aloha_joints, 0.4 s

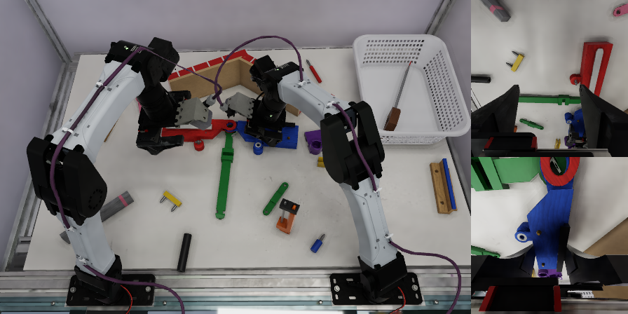R joints 27 133 111 -59 -11 -54, 413 -85 21, 5 24 -97, 99 -13 2, 58. L joints -22 107 105 -87 9 73, 319 188 171, -2 -16 -99, 100 -7 -1, 87. Camera -177 -14 929, 50 3 -87, 0 -100 -3
[-0.378, 1.870, 1.841, -1.513, 0.153, 1.266, 0.99, 0.476, 2.320, 1.941, -1.036, -0.197, -0.941, 0.65]

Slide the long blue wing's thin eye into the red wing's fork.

[-0.378, 1.870, 1.841, -1.513, 0.153, 1.266, 0.99, 0.476, 2.312, 1.928, -1.049, -0.176, -0.918, 0.19]
